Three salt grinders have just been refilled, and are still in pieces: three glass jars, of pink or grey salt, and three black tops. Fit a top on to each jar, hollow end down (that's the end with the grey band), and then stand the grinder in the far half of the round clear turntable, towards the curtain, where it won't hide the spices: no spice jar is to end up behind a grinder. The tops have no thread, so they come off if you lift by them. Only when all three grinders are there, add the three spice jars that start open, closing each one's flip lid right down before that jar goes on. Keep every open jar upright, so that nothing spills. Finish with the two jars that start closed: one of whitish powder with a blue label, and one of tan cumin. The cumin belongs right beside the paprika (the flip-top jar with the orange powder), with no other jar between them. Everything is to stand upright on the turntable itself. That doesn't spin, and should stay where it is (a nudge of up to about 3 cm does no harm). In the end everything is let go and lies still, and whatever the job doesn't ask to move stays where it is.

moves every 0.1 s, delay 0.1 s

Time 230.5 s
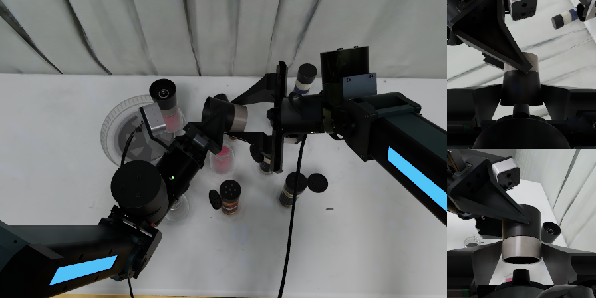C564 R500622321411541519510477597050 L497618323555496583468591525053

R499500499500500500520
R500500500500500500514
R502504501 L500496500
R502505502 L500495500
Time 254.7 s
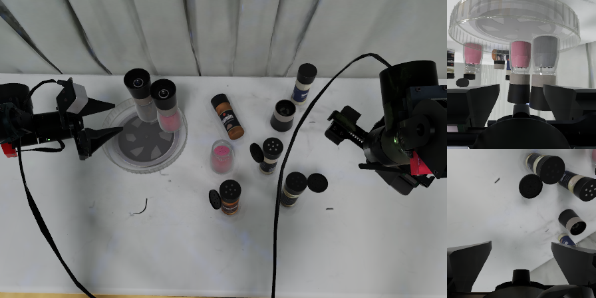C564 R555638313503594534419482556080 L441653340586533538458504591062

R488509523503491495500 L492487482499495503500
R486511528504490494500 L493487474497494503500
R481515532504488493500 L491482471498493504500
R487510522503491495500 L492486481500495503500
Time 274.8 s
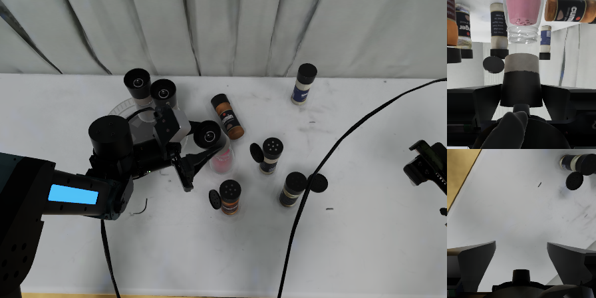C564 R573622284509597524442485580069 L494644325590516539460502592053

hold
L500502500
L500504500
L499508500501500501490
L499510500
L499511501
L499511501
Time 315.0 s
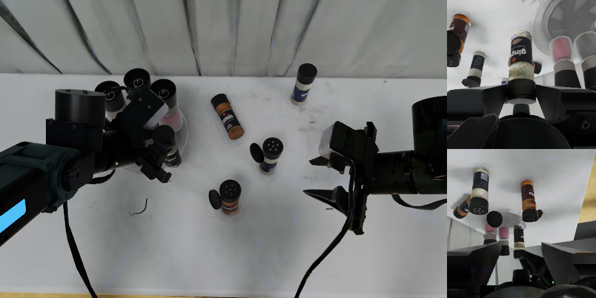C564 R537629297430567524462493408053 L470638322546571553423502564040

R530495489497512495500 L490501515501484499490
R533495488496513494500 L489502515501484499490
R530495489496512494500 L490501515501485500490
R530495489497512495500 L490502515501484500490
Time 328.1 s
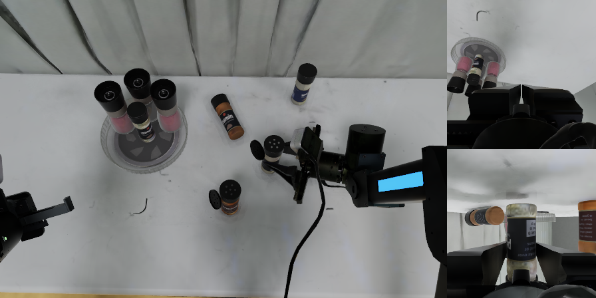C564 R521662326409528532466499406037 L430622286487576563403504476000

R487473493501494502490 L516499506511506501500
R484470491499493502490 L520501506512507501500
R483466492501493502490 L520501505511507501500
R483463492502493502490 L520500506512507501500
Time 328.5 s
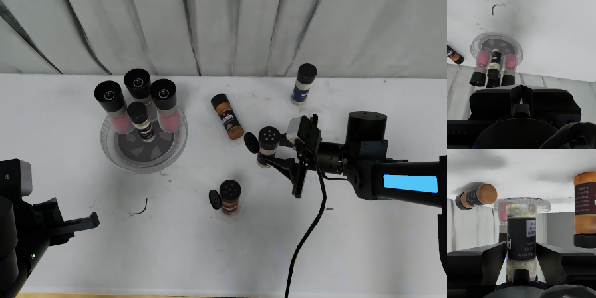C564 R516653324408528528471499404037 L438623287494568573401506487000

R482463491500492502490 L521500506514507501500
R483465492500492503490 L520499505513507500500
R478468489501492503490 L522498506514508500500
R474470487500491503490 L525499507515509501500
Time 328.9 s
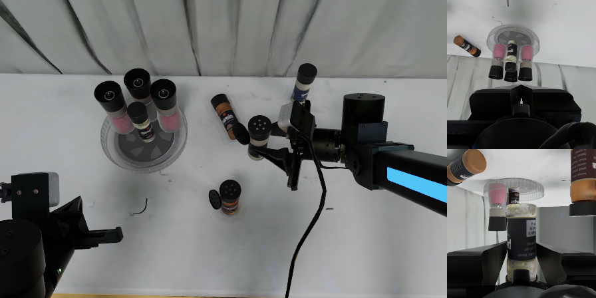C564 R511642322407528523476499403037 L446624288502556583400507498000

R478475489501492503490 L519498506512507501500
R475482488501493503490 L519496506513507501500
R469487486500493502490 L523499505514508501500
R469488487501493502490 L521499504512507500500
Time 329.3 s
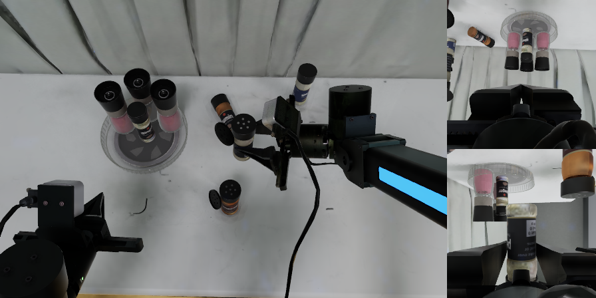C564 R501637318405528515484498401037 L455626290513543589401505512000

R469494488501493502490 L520496505513507500500
R468499489501494502490 L523497505515508500500
R471500489501494502490 L520498503513507500500
R474502490501494502490 L514493503511505499500
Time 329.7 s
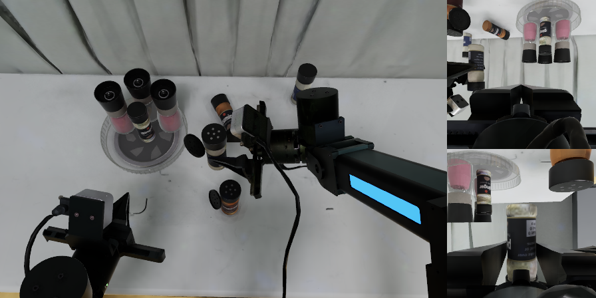C564 R489638314404528508491498400037 L464627291523530593403502523000

R479505493501495502490 L509494503508503499500
R481505493501496502490 L507497501506502500500
R483502494502496503490 L506498500504502500500
R486500496502496503490 L505499500503502500500
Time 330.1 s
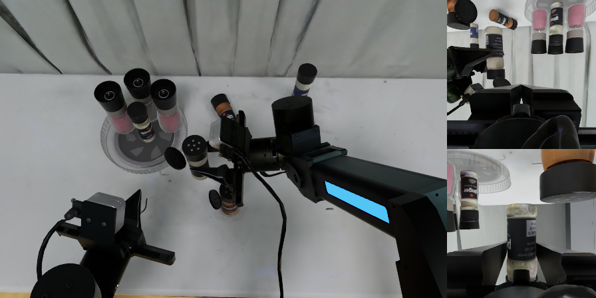C564 R483642311404528505494498400037 L467625291526523594404501527000

R491498497501497502490 L502500500
R492496497501497502490 L501501499
R492496497502497502490 L501501498
R491498496501497502490 L500502498
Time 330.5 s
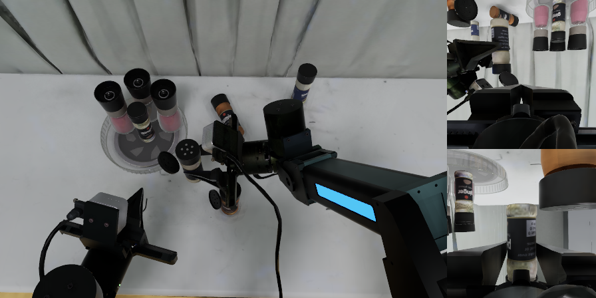C564 R481644311404528504496498400037 L467625292526522594404500527000

R491498496501497502490 L500502499
R491498497501497502490
R492497497502497502490
R494495498502498502490
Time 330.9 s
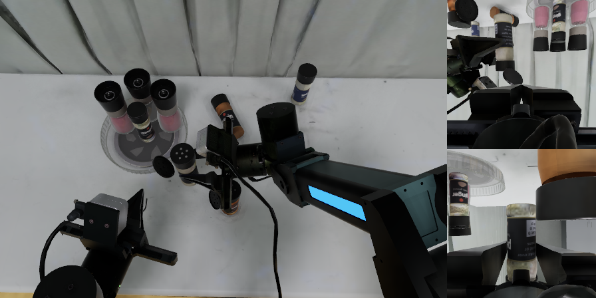C564 R479646310404528502497498400037 L467625292527522594404500527000

R496494498501498502490
R497494498501498502490
R497494498501498502490
R497494498501498502490
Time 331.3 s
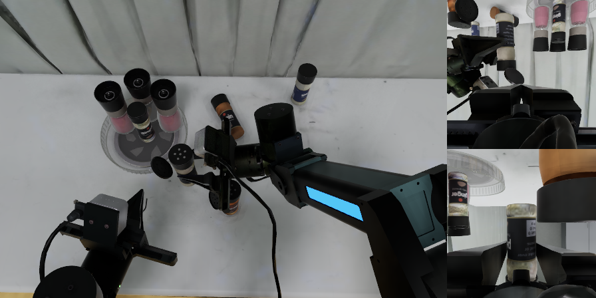C564 R478646310404528503497499400037 L467625292527522594404500527000

R497494498501498502490
R498495498501498502490
R498495498500498502490
R499496499
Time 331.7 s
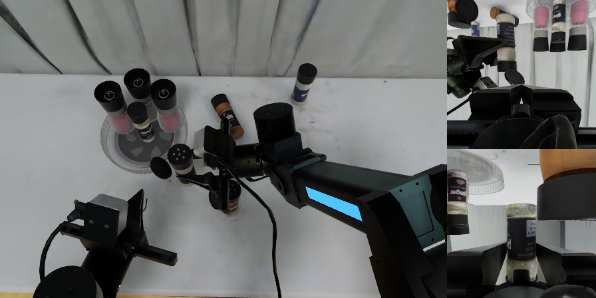C564 R478645309404527502498499400037 L467625292527522594404500527000

R499498499
hold
hold
hold
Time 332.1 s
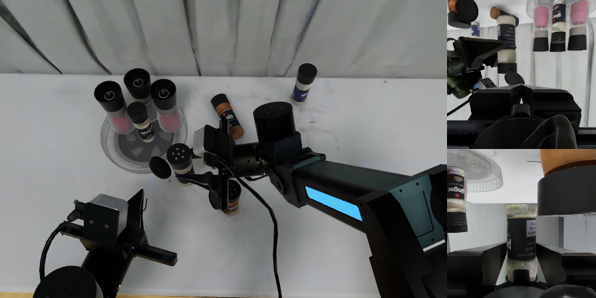C564 R477645309404526501499499400037 L467625291527522594404500527000

hold
L501500503
L503500506
L506499512
L507499517
L508495517
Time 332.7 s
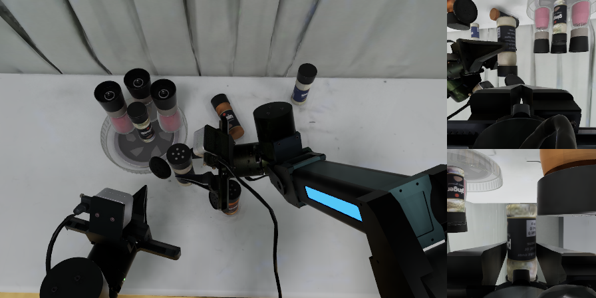C564 R477645309404526501499499400037 L469627295526523594404500527000

L508491516
L509488513499500500500
L509489511496500501500
L511492510492500502500
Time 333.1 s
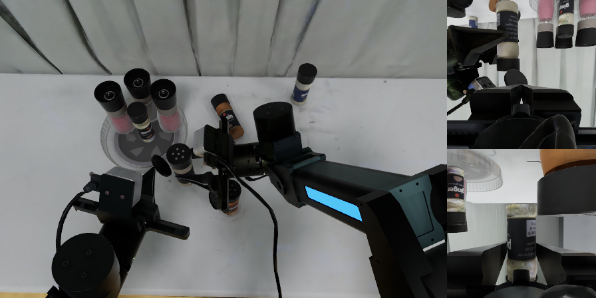C564 R477645309404526501499499400037 L472622301527523594404500527000

L512496511490500503500
L512503512488500503500
L512508512488499503500
L508508506491499502500
